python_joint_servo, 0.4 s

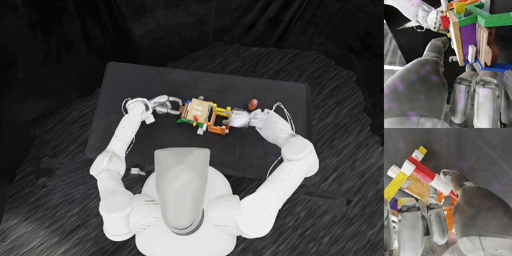R joints 84 -45 -41 68 -130 -54 21, 461 -215 54, 33 24 -91, -24 -91 -33, 17, tips -42 -82 196, -41 -107 197, -24 -78 98, -3 -82 92, 18 -87 80. L joints 44 -30 41 59 -69 37 2, 508 61 115, -32 -89 -33, 86 -13 -49, 57, tips -51 61 200, -50 129 200, -25 75 101, -5 78 96, 15 80 86. Camera 42 -27 1288, 30 1 -96, 2 -100 -1
right.servo_j([1.468, -0.779, -0.720, 1.184, -2.265, -0.935, 0.372])
right.gripper.move(0.017)
right.move_thumb(-0.042, -0.082, 0.196)
right.move_index(-0.041, -0.107, 0.197)
right.move_middle(-0.024, -0.078, 0.098)
right.move_ring(-0.003, -0.082, 0.092)
right.move_little(0.018, -0.087, 0.080)
left.servo_j([0.761, -0.532, 0.721, 1.037, -1.206, 0.653, 0.036])
left.gripper.move(0.057)
left.move_thumb(-0.051, 0.061, 0.200)
left.move_index(-0.050, 0.129, 0.200)
left.move_middle(-0.025, 0.075, 0.101)
left.move_ring(-0.005, 0.078, 0.096)
left.move_little(0.015, 0.080, 0.086)

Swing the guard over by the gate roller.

right.servo_j([1.451, -0.763, -0.718, 1.165, -2.269, -0.942, 0.361])
right.gripper.move(0.000)
left.gripper.move(0.059)
left.move_index(-0.050, 0.128, 0.200)
left.move_little(0.015, 0.081, 0.086)
